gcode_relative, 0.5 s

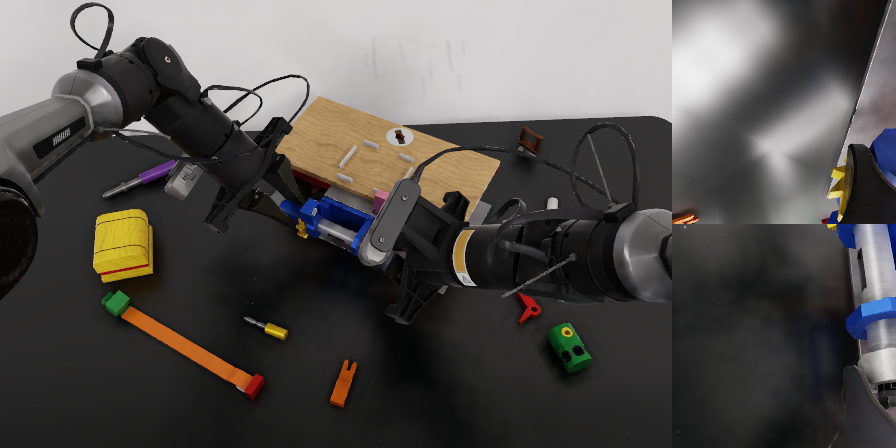R 372 -24 62, 51 53 -68, 84 -49 25, 25. L 436 86 68, -5 -55 -83, 82 -49 28, 21. Camera 14 19 567, 62 2 -78, -1 -100 -3

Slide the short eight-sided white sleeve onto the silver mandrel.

T1 G91 G1 X5.0 Y8.4 Z0.0 A0.0 B0.0 C0.0 S0.0
T2 G91 G1 X0.0 Y0.0 Z0.2 A0.0 B0.0 C0.0 S0.0
